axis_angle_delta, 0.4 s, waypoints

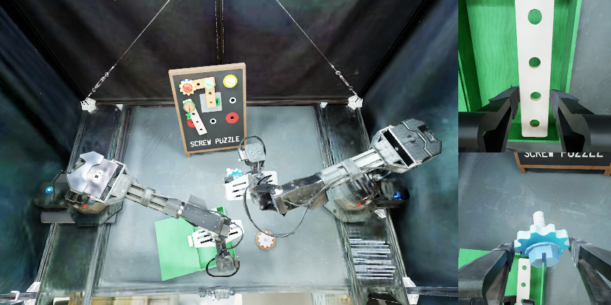R -14 -41 243, 54 43 -72, 33 -90 -29, 53. L -147 11 57, 0 1 -100, 26 -97 -1, 30. Camera -286 -20 962, 44 -1 -90, -1 -100 0

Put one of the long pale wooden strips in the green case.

right rotation: 0.31 0.06 0.95 0.1; gripper: 1.2
left position: -0.5 -0.5 -1.7; rotation: 0.14 -0.42 -0.90 1.6; gripper: 0.0
